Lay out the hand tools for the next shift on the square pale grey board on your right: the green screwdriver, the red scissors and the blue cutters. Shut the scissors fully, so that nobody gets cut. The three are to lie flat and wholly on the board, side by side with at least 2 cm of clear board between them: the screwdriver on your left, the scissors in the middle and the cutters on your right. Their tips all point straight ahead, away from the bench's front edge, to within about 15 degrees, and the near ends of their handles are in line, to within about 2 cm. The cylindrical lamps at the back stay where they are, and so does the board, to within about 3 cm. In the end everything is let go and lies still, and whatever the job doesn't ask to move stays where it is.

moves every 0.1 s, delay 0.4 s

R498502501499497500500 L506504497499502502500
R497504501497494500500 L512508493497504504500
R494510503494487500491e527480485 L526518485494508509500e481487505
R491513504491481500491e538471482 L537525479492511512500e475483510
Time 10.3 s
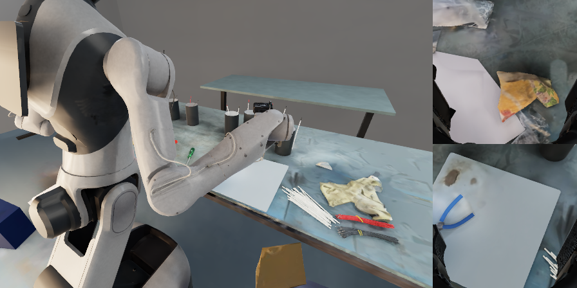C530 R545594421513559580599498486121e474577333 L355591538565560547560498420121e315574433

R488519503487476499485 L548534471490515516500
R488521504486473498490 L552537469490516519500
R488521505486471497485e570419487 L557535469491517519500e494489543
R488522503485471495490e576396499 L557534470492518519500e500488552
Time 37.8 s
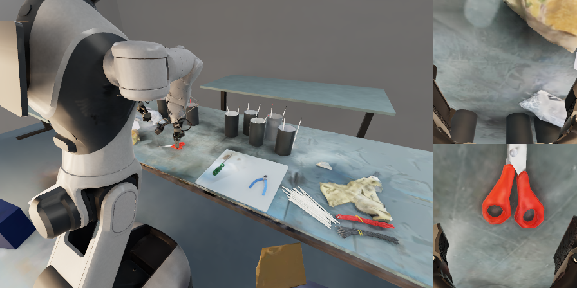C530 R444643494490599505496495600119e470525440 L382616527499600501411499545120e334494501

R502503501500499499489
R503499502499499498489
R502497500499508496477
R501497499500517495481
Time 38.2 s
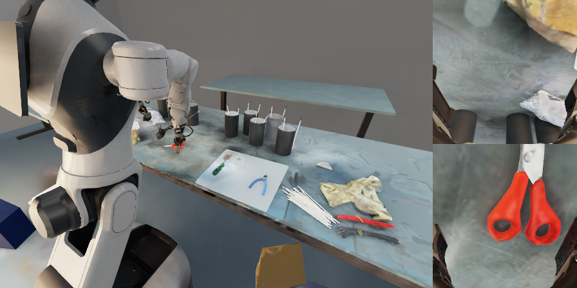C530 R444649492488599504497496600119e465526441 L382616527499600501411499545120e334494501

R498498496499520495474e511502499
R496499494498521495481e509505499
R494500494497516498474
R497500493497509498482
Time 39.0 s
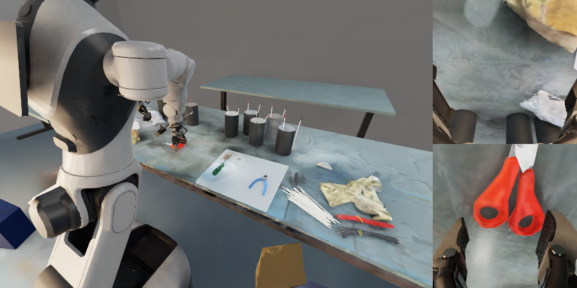C530 R444647492500600503532497595068e463526441 L382616527499600501411499545120e334494501

R499496495499500501483
R499491495
R499478499499500500490e513486500
R501468502499500500490e517480499
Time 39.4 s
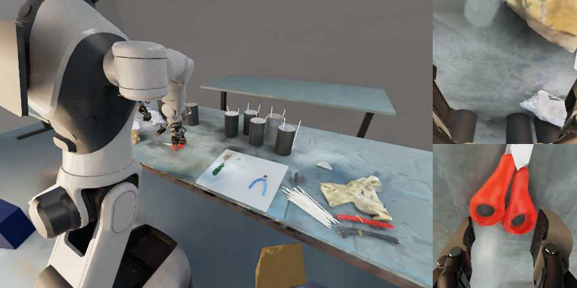C530 R444646492501600503532497595062e463525441 L382616527499600501411499545120e334494501

R500472503
R501480502
R501491500
R500496501
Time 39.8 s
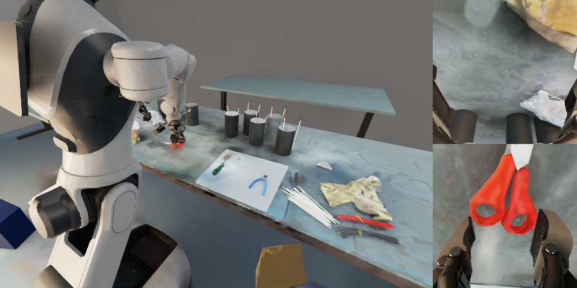C530 R443640490500600500532500595062e465521441 L382616527499600501411499545120e334494501

hold
hold
R506499495499503500490
R511498490499506500490
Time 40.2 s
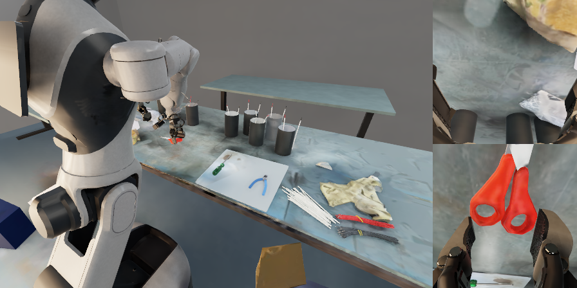C530 R443635491500600501532500595062e468516441 L382616527499600501411499545120e334494501

R524497478500513500490
R533496468500519500490
R543495458499524500490e549481483
R547494454499527500490e553482478
R547495451499529501490
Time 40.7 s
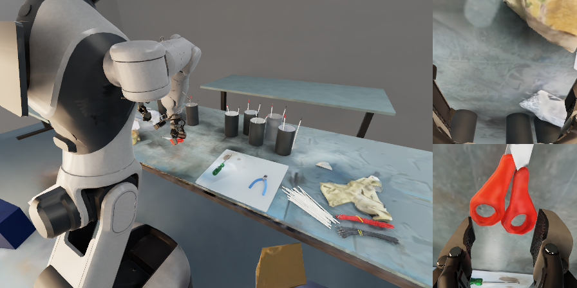C530 R447634486500600500541500591062e474513439 L382616527499600501411499545120e334494501

R548495452500528501490
R549498451500528500490
R549500451499528500490
R548502451499528501490
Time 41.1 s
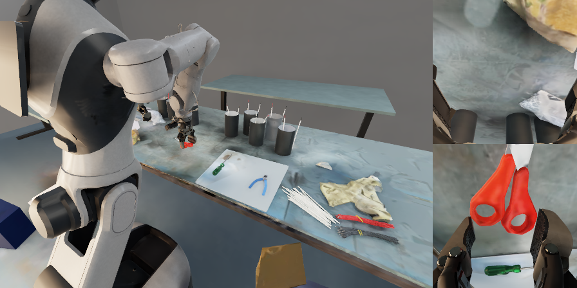C530 R463633469500600500572500570062e490507432 L382616527499600501411499545120e334494501

R549503451500529500490
R548504450500529500490
R547504450499528501490e538505443
R548504451499529501490e534506438
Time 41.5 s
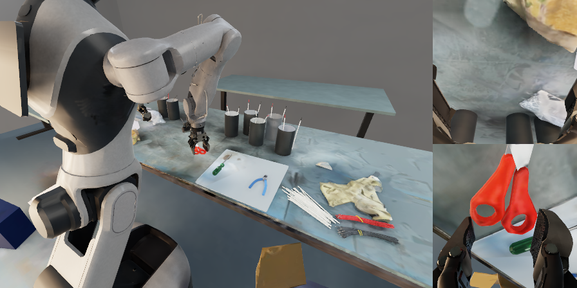C530 R482633451500600500593500537062e507503418 L382616527499600501411499545120e334494501

R547504452500530501490
R541508457500526500490
R536511463500522500490
R524517475500515500490
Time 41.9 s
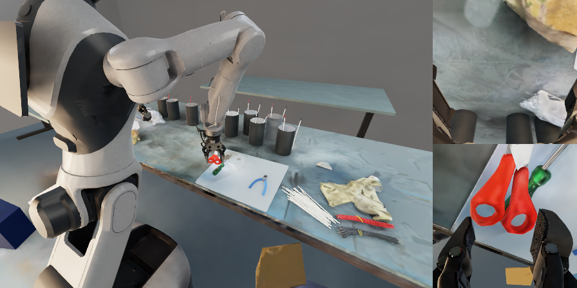C530 R500634432500600500600500498062e520503399 L382616527499600501411499545120e334494501

R516521484500509500490e505518486
R506520492500504500490e503517496
R502517497
R500511499
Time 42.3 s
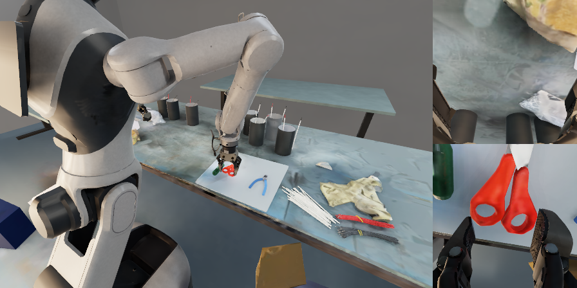C530 R514638418500600500595500468062e526506384 L382616527499600501411499545120e334494501

R499506499
R500503500500500500524
R500503500500500500524
R500502500500500500518
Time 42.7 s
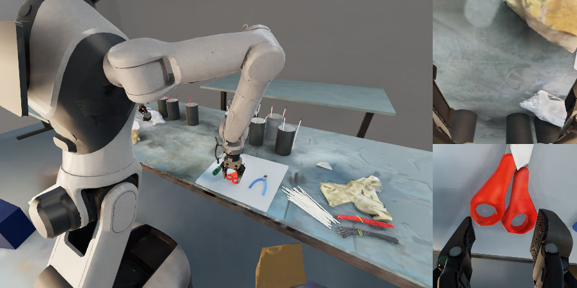C530 R515645416500600500594500465062e527511382 L382616527499600501411499545120e334494501

hold
hold
hold
hold
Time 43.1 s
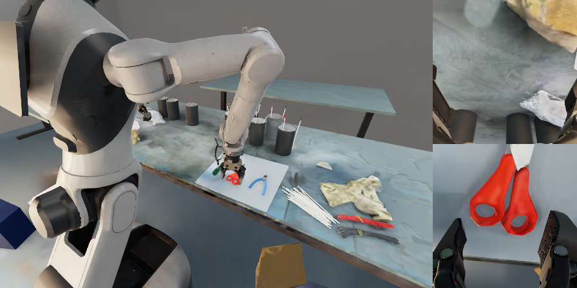C530 R515646416500600500594500465084e527512382 L382616527499600501411499545120e334494501

R500495500
R500490500
R502476501502500499505
R504466502504500498505
R509452508511500496516
R513443512515500495514
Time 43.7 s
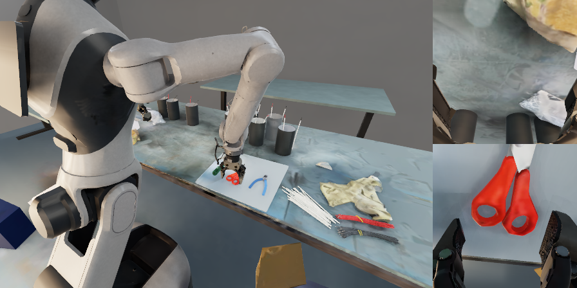C530 R515644417500600500594500465084e527509380 L382616527499600501411499545120e334494501

R514443515518501495522
R515448516519501494516e486485439
R511463512514501495514e488491456
R506475509509501498507
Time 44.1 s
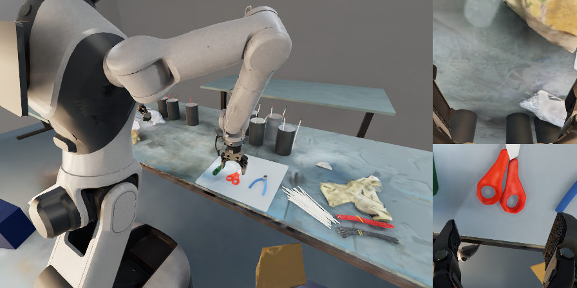C530 R518627418505599512594500466100e525501367 L382616527499600501411499545120e334494501

R503488504504500499500
R501496501
hold
hold
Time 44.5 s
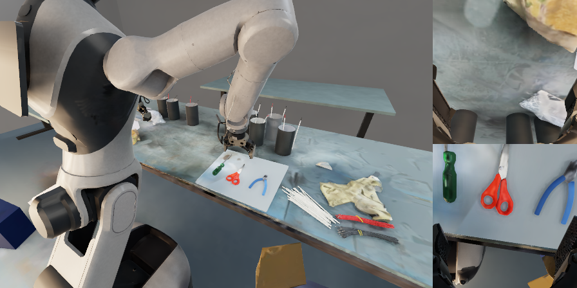C530 R523612423511594531594500465119e522495351 L382616527499600501411499545120e334494501

hold
hold
hold
hold
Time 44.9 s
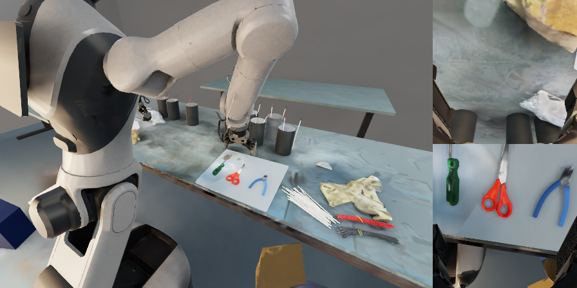C530 R523611424512594532594500465120e521494350 L382616527499600501411499545120e334494501

hold
hold
hold
hold
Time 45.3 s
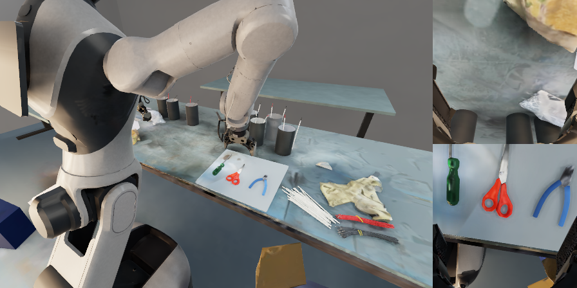C530 R523611424512594532594500465120e521494350 L382616527499600501411499545120e334494501

hold
hold
hold
hold
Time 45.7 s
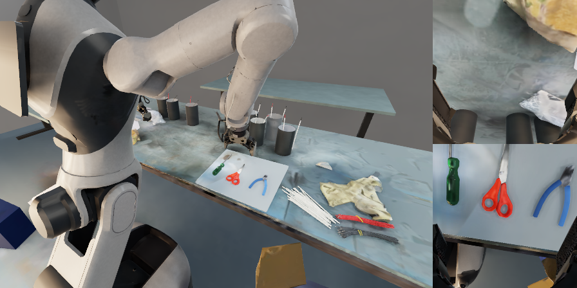C530 R523611423512594532594500465120e521494350 L382616527499600501411499545120e334494501

done
